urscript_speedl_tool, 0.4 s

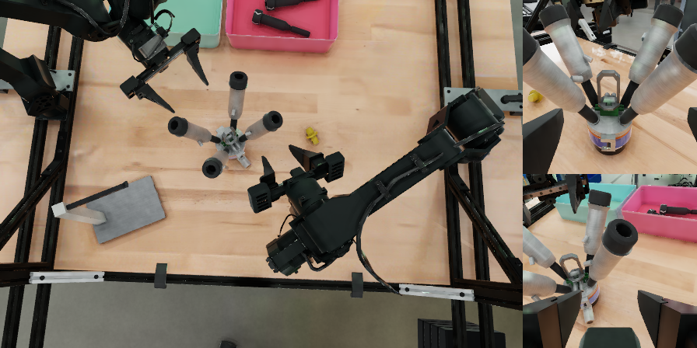R 36 733 182, -41 48 77, 91 13 40, 51. L -140 738 305, 65 26 -72, -74 0 -67, 79. Camera 884, 0 98 20, 100 0 0

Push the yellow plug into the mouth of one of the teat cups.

speedl(in_tool([-0.004, 0.004, -0.002, -0.03, -0.01, -0.04]), a=5) # right
rq_move(87) # right
speedl(in_tool([0.000, 0.000, 0.000, 0.00, 0.00, 0.00]), a=5) # left
rq_move(1) # left
